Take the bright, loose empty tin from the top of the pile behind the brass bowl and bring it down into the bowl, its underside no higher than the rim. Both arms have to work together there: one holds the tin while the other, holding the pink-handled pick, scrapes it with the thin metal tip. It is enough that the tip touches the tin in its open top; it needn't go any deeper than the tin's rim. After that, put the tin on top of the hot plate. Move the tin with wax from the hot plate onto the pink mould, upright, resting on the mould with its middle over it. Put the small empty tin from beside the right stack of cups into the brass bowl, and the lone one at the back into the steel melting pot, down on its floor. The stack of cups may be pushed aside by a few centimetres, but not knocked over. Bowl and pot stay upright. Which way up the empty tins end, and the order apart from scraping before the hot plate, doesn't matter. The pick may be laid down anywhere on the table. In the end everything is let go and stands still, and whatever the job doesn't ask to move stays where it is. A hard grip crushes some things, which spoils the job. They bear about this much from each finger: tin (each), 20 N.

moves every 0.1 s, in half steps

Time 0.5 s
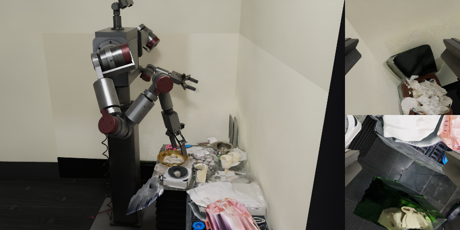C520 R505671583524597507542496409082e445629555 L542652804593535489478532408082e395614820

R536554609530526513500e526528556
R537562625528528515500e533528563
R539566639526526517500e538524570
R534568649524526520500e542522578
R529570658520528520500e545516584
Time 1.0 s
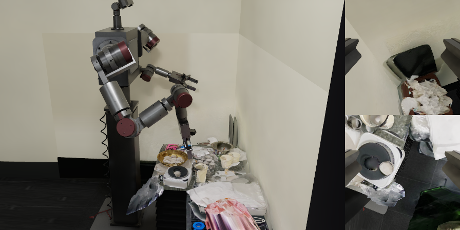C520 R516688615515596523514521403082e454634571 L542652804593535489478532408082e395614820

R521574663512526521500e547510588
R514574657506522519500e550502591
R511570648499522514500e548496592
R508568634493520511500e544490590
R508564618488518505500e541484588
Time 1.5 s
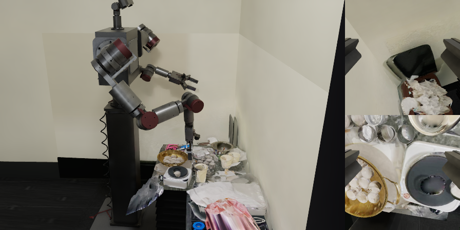C520 R521708650507598520487521403082e465634593 L542652804593535489478532408082e395614820

R512558597486516497500e537480583
R520550576483514492500e532476577
R528542559483512488500e528474574
R535530545484510484500e523474566
R540520532484510482500e518474558
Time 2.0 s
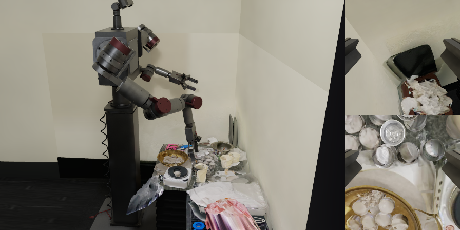C520 R529720664519598503474508404082e473629610 L542652804593535489478532408082e395614820

R540510520486508483500e515476549
R536504516490506485500e510480539
R525502511495504488500e505488526
R513500509497502492500e502494516
R499502506e499498506
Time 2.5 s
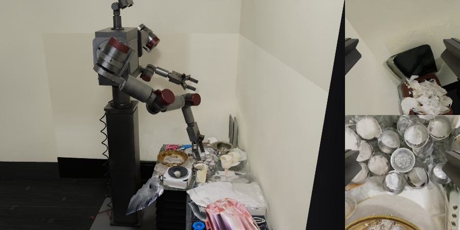C520 R538720666531595496470505405082e475625618 L542652804593535489478532408082e395614820

R492504505
R492504503
R492504503
R492504503
R494502501
R496502500
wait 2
L500506498e502502500
L501524490501502506500e508510501
L502548478503504512500e518520502
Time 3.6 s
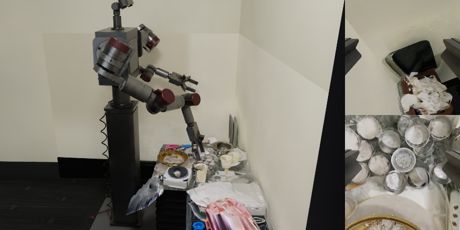C520 R537720667531595495470505405082e475624618 L542656803592538489476532408082e397616821

L502570460500506516500e528528503
L498592442506512521500e539536504
L490608423507518527500e547540503
L476620404509526531500e555544502
L460628388512534535500e559544502
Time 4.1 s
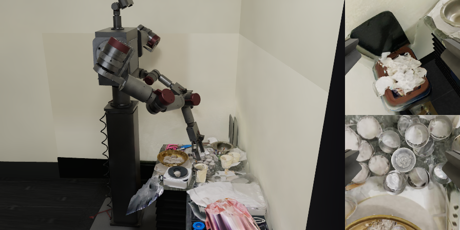C520 R537720667531595496470505405082e475624618 L537684784577560479453531417082e407625821

L441628377514542537500e566544501
L423620379518548536500e566540501
L405612381518556534500e570538499
L392598395517562532500e570532497
L382586414517564532500e570530497
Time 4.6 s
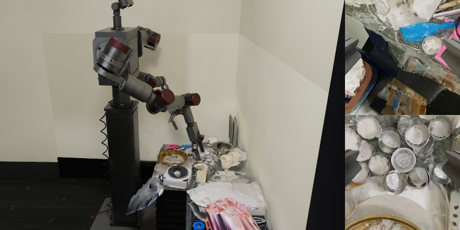C520 R537720667531595496470505405082e475624618 L512714754537585462411520458082e424634821

L385568436517562528500e570524495
L393552457515560525500e562520494
L403540476512554521500e556516494
L422526488510542517500e546510495
L443518498509532513500e534508496
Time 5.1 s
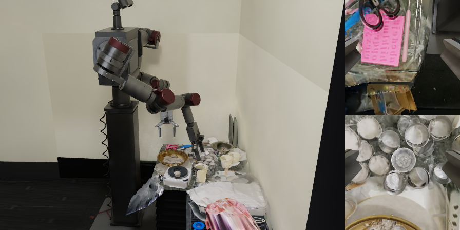C520 R537720667531595495470505405082e475624618 L486726746500593464400503506082e437638820

L470508501505520508500e522504496
L490502501500508502500e508502499
hold
hold
hold
hold
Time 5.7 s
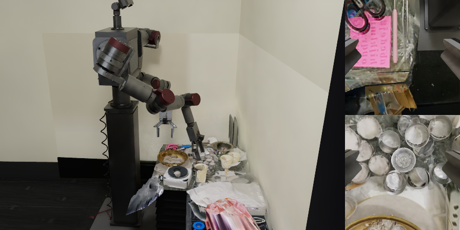C520 R537720667531595495470505405082e475624618 L483727746496594465401501513082e440639820

R498504500500500500463 L503504510508500499460
R498508500500500500463 L504510520514500499460
R496510500500500500473 L506510519514500499460
R496510502500498500492 L504510520514500499460
R496510502 L506510521516500496462
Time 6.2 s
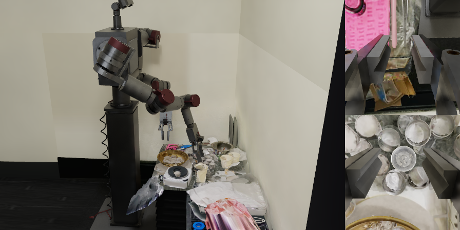C520 R537722667531595496470505405045e474625618 L484729751497597477401500512015e441639817

R496508502 L506510521516500496477e522502498
R496510502 L504510520514500499500e526502499
R496510502 L506510521514502499500
R498506500 L505506514510502499500
R498504500 L505506510508500497500
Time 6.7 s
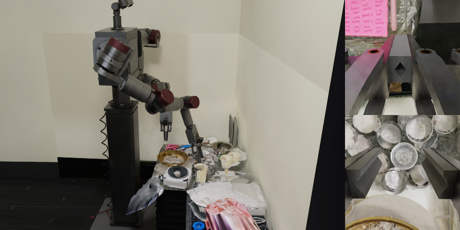C520 R536724667531595496470506405045e474625619 L485732756499599488401500512000e445640815

R498506500 L503508512508500497500
R496506500 L501508512508500499500e518500500
R498504502 L503506508e521500504
R498504502 L505508506504502500500
R498504500 L502510502
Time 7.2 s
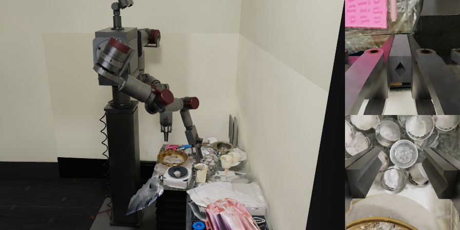C520 R536725668531595496471505405045e473625620 L485734759499600494401500513000e448640815

R498504500 L502510502
R498504500 L500510502502500500500
R500504500 L500506502
R500504502 L500506498
R498502502 L502506496e513500505
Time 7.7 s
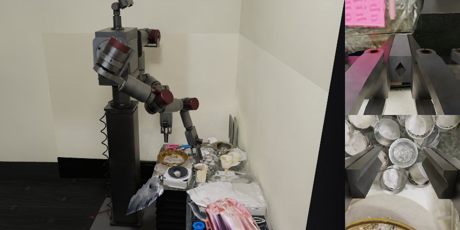C520 R535726667530595496470505405045e473625620 L485736759499600495401500513000e448640815

R498502502 L499506494e515500507
L502506498
R498502500 L502504498
R498502500 L502504498
R500504500 L500504498
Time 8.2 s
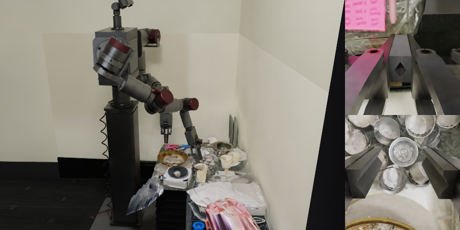C520 R535727668531595496471505405045e473625620 L485737758499600495401500513000e450640815

hold
L502502498
R498500502 L504500496
R498502500 L503500494
L503500494
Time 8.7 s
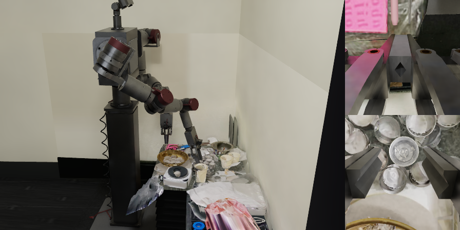C520 R535727668531595496471505405045e473625620 L486738757499600495401500513000e451640814

R500504500 L503500494e514500503
L503498494e515500505
R498502500 L506500497
L504500498
R500502500
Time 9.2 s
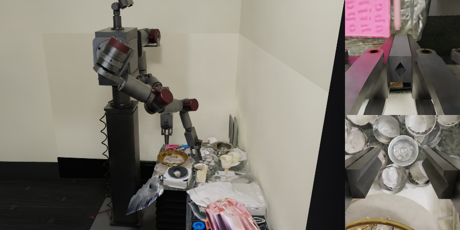C520 R535728668531595496471505405045e472625621 L486738756499600495401500513000e453640814

Re495498509
hold
hold
hold
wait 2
R500504500 L504502496500500500506
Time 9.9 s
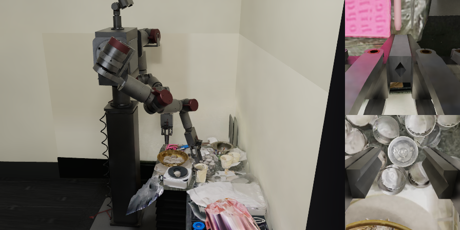C520 R535728667531595496471505405045e472625621 L487738756499600495401500513000e453640814

R502508500 L507504491
R504510500 L505502487
R504510500 L500500484
R502508500 L499500488500500500514
R502508500 L500500496500500500514
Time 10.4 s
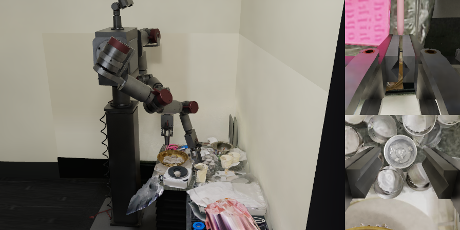C520 R535731667531595495471505405045e471625622 L487738753499600495401500513008e454640812

R504510500 L500500500500500498511
R504508500
R502508500 L499500490e514500501
R502508500 L498500482e519500492
R502508500 L502500480
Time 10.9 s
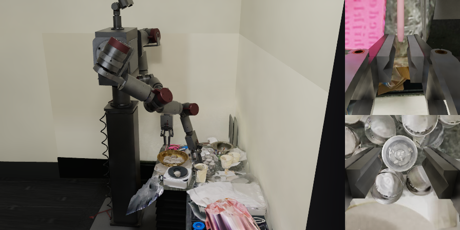C520 R536733667531595495470505405045e472624624 L487738751500600495401501513013e456640811

R504508500 L498502480
R502506502 L498502476
L498502478
R500502500 L498500484
L499502494e514498503
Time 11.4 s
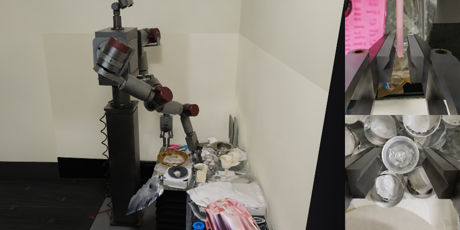C520 R536734667531595496470505405045e472623625 L486739747500600495401500513013e457640807

R500502500500500502495 L502502498500500500495e515498507
R500500500500500500495e499494508 L504500502500500500495
R502498502500500500491 L502500500500500500495
R500500500500500500491 L500500502500500500495
R500500500500500500491 L500500500500500500495
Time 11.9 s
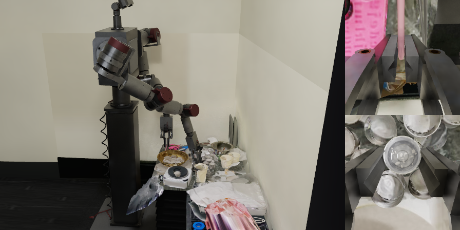C520 R536734667530595496471505405036e471623626 L486739746500600495401500512007e459640808

R500500500500500500491 L500500502500500500495
R500500500500502500495 L500500500500500500495
R500500500500500500495 L500500500500500500495
R500490500500500500495 L500490500500500500506
R500482500500500500506 L500480500
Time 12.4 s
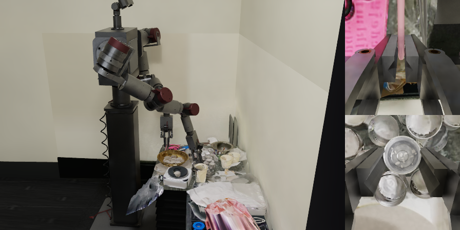C520 R537733667531595496471505404036e472623625 L486738746500600495401500512007e459640808

R500480498 L500474500
R500480496 L500474500
R500478496 L500476500
R500478498 L500476500
R502480498 L500476502e513498509
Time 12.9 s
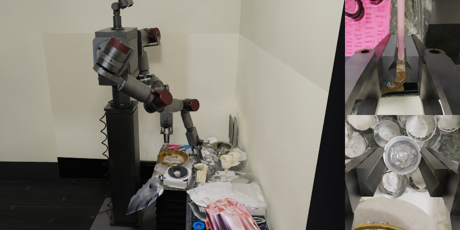C520 R536727667530595496471505404036e472625622 L486731746499600495401500512007e459640808

R502478498 L500474502e515498508
R502478498 L502474502
R500478498 L502476500
R500478498 L502476500
R502478498 L500474500
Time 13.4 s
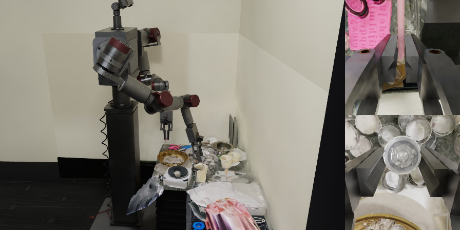C520 R536721667530595496471505404036e473626620 L486725747500600495401500513007e461640809

R502478498 L500474500
R500478498 L500474500
R502478498 L502476498
R502478500 L502476498
R502488500 L500486498
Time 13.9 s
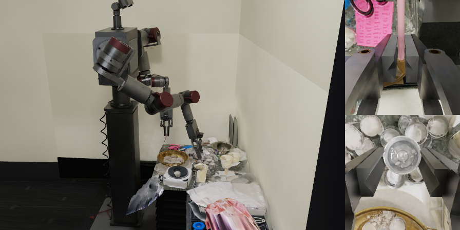C520 R536716667530595496471505404036e473626618 L486719747500600495401500513007e461640809

L500496500e509498505
Le509498505
hold
hold
hold
R489506513502494502500e498504496
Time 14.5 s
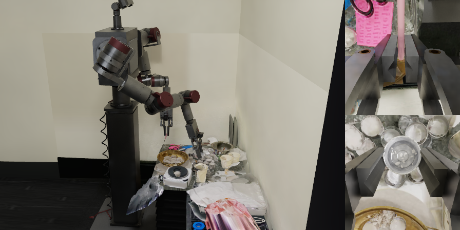C520 R536716668530595496471505404036e473626617 L486718747499600495401500512007e462640809

R459522547510476503500e488518479
R416538579521454506500e474534459
R369546594527442511500e462542444
R337540593530442513500e460540442
R337528575526452513500e462532448
